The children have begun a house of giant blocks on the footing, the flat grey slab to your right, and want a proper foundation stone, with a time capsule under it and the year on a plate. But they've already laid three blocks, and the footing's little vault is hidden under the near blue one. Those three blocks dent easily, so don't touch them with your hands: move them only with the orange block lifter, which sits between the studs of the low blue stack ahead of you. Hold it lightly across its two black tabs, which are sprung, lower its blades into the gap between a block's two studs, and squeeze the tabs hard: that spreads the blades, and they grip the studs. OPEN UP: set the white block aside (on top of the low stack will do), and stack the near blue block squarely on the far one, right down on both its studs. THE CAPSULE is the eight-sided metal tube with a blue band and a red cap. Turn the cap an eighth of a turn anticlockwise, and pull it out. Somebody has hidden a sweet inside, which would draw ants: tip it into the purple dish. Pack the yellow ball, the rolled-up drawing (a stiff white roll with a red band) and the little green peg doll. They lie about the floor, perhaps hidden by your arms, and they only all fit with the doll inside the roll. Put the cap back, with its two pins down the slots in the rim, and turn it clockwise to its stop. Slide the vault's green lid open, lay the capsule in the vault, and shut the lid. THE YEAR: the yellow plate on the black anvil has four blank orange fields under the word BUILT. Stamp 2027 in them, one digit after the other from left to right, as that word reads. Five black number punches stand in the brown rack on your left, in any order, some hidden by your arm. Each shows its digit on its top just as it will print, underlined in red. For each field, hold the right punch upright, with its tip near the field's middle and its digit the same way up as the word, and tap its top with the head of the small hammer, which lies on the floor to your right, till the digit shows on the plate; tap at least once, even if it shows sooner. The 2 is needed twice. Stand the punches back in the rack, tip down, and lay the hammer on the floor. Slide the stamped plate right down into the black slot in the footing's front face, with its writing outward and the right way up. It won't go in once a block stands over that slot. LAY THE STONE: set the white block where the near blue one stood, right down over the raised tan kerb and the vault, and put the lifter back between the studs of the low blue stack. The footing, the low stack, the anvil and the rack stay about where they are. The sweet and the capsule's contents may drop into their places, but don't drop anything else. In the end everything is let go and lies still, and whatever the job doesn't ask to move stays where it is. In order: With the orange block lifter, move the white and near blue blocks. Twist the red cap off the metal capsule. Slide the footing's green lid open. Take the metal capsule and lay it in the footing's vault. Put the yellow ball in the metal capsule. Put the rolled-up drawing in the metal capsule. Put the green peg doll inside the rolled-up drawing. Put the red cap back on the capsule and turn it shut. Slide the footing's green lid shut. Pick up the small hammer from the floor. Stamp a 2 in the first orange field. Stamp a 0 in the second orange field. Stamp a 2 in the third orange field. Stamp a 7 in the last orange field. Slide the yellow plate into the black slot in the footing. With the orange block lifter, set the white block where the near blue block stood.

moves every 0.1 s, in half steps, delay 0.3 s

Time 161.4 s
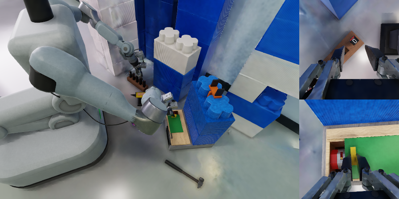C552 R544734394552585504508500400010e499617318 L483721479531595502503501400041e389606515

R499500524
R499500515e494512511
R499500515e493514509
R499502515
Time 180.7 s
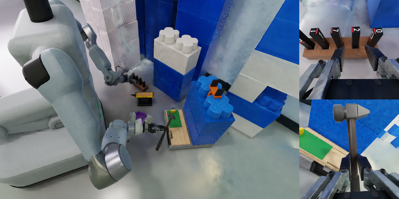C552 R526708356594530517531444423014e466625277 L470731482552566555572500431041e384631500

R497472555485474478490e485510499 L510496492e488510492
R500472556485474478490e481510496 L510496492e485510489
R501476547485478478490 L508496493
R503474552485476478490 L509494495
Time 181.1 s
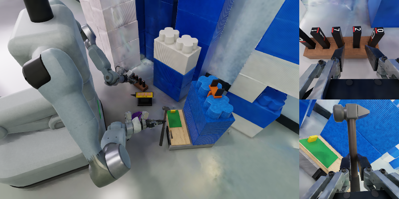C552 R523703367593518532535431437014e465627278 L470731482552566555572500431041e382632499

R502472557484474476490 L510494494
R507470557486474475490e508498503 L510496494
R507472557487474477490e507496502 L510496494
R512470553485476478490 L510494494e488510490
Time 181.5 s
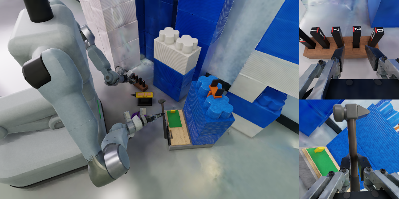C552 R522699378587509548534419453014e464628279 L470731482552566555573500431041e380633498

R513468557484474476490 L510494494e488510490
R516466558486474475490 L506496493
R518470557485474478490 L510496492
R518470559485474478490 L510494492
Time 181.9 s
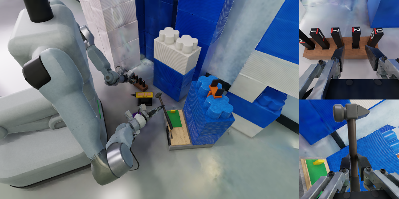C552 R522694391577502564529409469014e467627280 L470731482552566555572500431041e379633498

R519466561486474475490 L510494492
R519468555487476477490e524488512 L510494494
R516472547491480482490e519490510 L510494494
R516474537494486485490 L510494494e490508491
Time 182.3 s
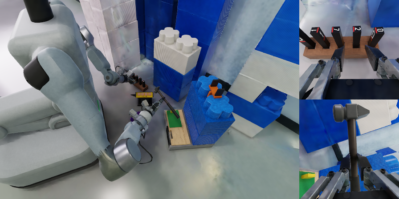C552 R524690403563500578519403485014e474624282 L470731482552566555573500431041e378634497

R513480523496492491490 L510494494e490508491
R506482521497492493490 L508496493
R504484522497490493490 L510496492
R508482521497492493490 L510496492
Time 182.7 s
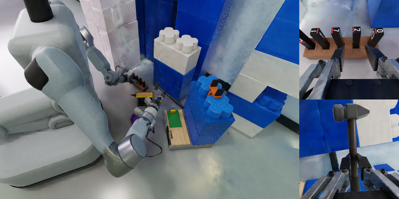C552 R526687411552500585509401494014e478621284 L470731482552566555572500431041e378634497

R507484519497494493490 L507496495
R505486518500494494490 L505496496
R505486518500494494490 L505496496
R506486517498494494490 L506496498
